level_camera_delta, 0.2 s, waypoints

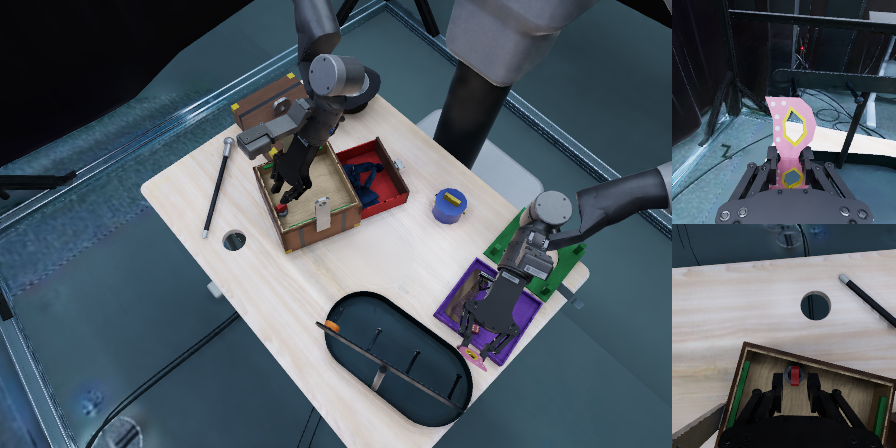R -103 749 437, -43 84 -33, -61 1 79, 23. L 217 721 138, -53 17 -83, -84 1 54, 22. Camera 879, 0 90 45, 100 0 0

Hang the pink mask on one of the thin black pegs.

R500501500500500500499 L492494495493500506478
